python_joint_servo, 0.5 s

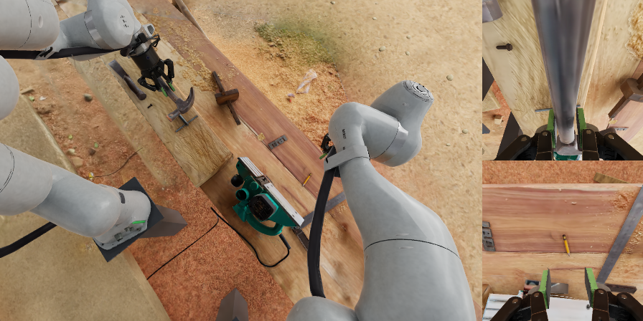R joints 7 46 22 -72 -10 103 25, 633 -30 143, -23 1 -97, 5 -100 -2, 46. L joints 26 3 14 -136 -23 123 -34, 374 537 153, 4 -37 -93, 100 2 3, 27. Camera 262 -10 878, 19 22 -96, 76 -64 0
right.servo_j([0.121, 0.810, 0.382, -1.254, -0.171, 1.800, 0.433])
right.gripper.move(0.046)
left.servo_j([0.455, 0.053, 0.253, -2.376, -0.408, 2.153, -0.590])
left.gripper.move(0.027)

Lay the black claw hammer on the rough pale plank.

right.servo_j([0.156, 0.900, 0.368, -1.254, -0.239, 1.833, 0.321])
left.servo_j([0.552, 0.364, 0.283, -2.124, -0.426, 2.128, -0.426])
left.gripper.move(0.000)
